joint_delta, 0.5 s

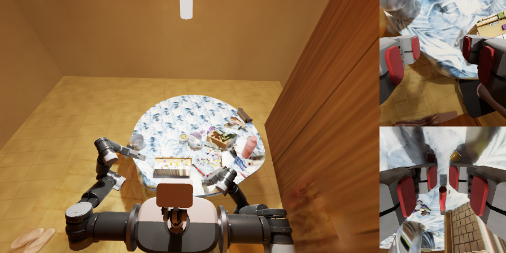R joints -81 106 -149 123 -9 -120 13, 389 -156 12, 30 25 -92, -63 78 1, 26. L joints -140 -91 120 -121 -31 139 -35, 466 323 186, 35 -12 -93, -35 -94 -1, 79. Camera -126 -46 1246, 63 1 -77, 2 -100 0

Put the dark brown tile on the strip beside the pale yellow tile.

R493505499510490487491499 L500500500500500500500499
